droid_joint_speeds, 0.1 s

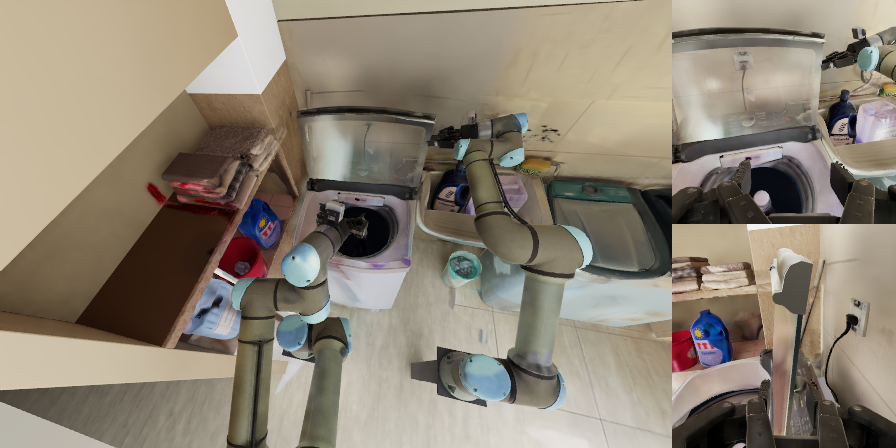R joints -85 -141 -40 -73 161 116, 826 -111 378, 1 95 -31, 99 -6 -13, 35. L joints -81 -38 -126 -51 72 192, 339 144 480, 83 -17 -53, -20 -98 0, 72. Camera -57 42 1073, 50 20 -84, 21 -97 -10

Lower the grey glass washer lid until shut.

[0.08, -0.10, 0.21, -0.24, -0.01, -0.16, 0.87, 0.00, 0.00, 0.00, 0.00, 0.00, 0.00, 0.18]
